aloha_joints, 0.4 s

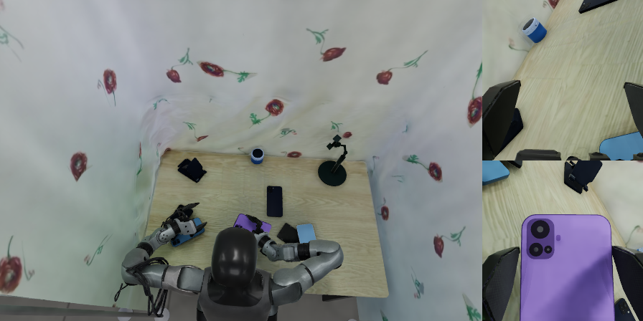R joints -70 -65 94 -45 35 20 -35, 233 -5 115, 61 69 -38, 75 -35 56, 71. L joints -13 87 -43 3 -25 -46 -5, 264 171 103, 64 -71 -29, -70 -39 -60, 81. Camera -86 -6 1206, 48 3 -87, 9 -100 1
[-0.230, 1.519, -0.748, 0.051, -0.443, -0.799, -0.081, 0.99, -1.220, -1.141, 1.636, -0.790, 0.602, 0.345, -0.617, 0.86]

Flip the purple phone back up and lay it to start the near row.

[-0.153, 1.693, -0.780, -0.131, -0.691, -0.584, -0.025, 1.00, -1.212, -0.870, 1.454, -0.778, 1.159, 0.652, -1.011, 0.36]
